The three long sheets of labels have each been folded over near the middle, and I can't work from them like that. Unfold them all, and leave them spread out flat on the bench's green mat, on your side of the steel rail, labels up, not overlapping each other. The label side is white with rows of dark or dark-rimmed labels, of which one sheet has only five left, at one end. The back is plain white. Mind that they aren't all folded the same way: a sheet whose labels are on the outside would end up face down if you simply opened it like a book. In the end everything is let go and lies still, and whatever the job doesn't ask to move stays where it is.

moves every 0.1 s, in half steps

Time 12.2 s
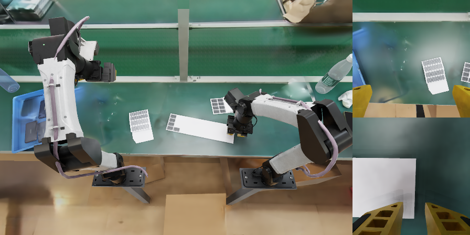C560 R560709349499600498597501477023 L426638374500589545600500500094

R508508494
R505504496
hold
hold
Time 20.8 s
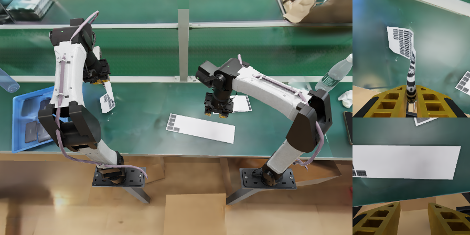C560 R534676356497600501597503477030 L427654382497598521596497528008

L610570541480486490492
L610574541481484493492
L615570542485484496492
L621564544488484497492
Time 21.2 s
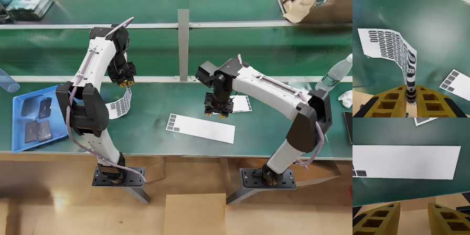C560 R534676356497600501597503477030 L448668387500600506596498528008

L620568547491484500492
L617568555496484500492
L602580551498486501492
L591594547501486502492
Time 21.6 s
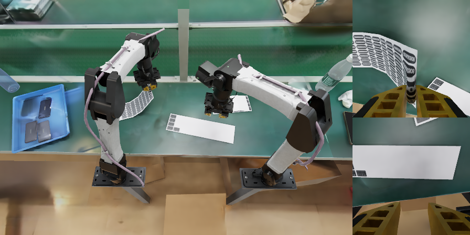C560 R534676356497600501597503477030 L467685394499600498596501529008

L577600541503488501492
L567602534503488501492
L548590521503490501492
L532584511499490503492
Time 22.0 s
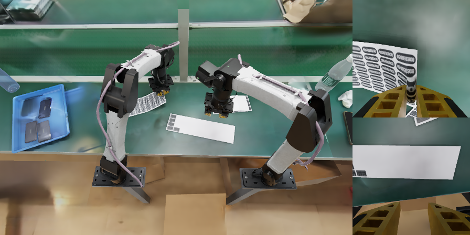C560 R534676356497600501597503477030 L478702399499600499595501531008

L520564506499492503492
L516552506501494502492
L508530503
L505514502
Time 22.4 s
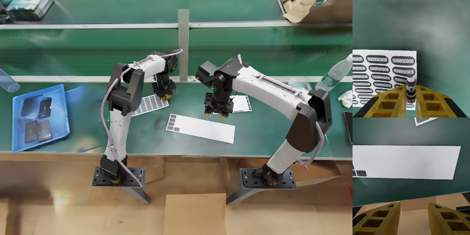C560 R534676356497600501597503477030 L480710400499600498595502532008

L502504504503496501516
L502502504503496501516
L502502504503496501512
L502502504
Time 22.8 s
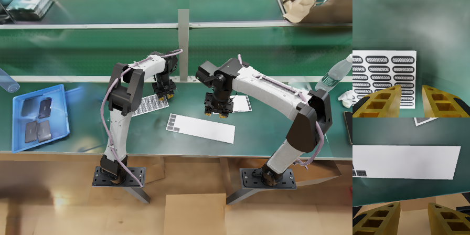C560 R534676356497600501597503477030 L480710400499600498594501533023

hold
hold
hold
hold
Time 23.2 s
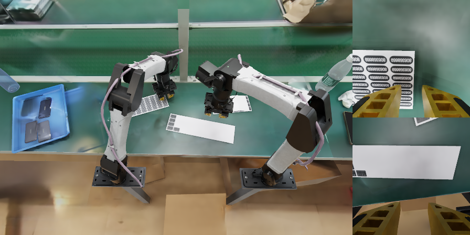C560 R534676356497600501597503477030 L481710400499600499594501534023

hold
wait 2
R512506521500496500500 L497478499500500500507
R525512539499492498500 L495456498500500500507
R548526572498484496500 L478416495
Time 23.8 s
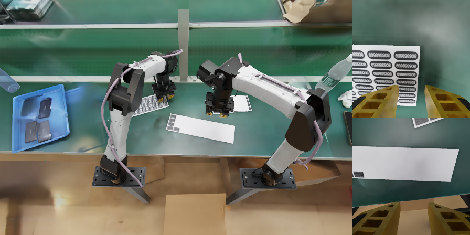C560 R536678358499600499598501479030 L480710397497600495594504534029

R563536600499478498500 L464378499507500497500
R570544615500472500500 L445350506517500494500
R571548612500466500500 L428336512524500491500
R569558607500462500500 L407348504524502491500
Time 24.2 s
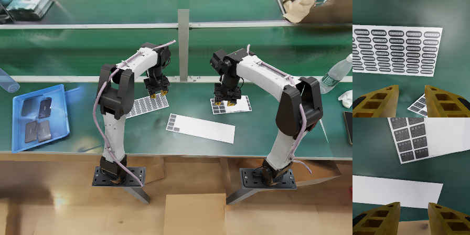C560 R548686376499600498599500488030 L471694394498600494593504536029

R567564603500460500500 L396366492520504495500
R554560581500466500500 L408398484514506498500
R541552563500472500500 L423426479511506499500
R522528536501480502500 L451452486509506500500
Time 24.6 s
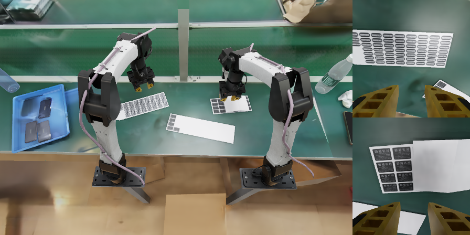C560 R555697388500600496600500503030 L459681392500600500593500536029

R513510523503488501500 L471466490506506499500
R510500515504494503500 L482472495506504499500
R507498514 L484472494504502500500
R507498514 L484472494
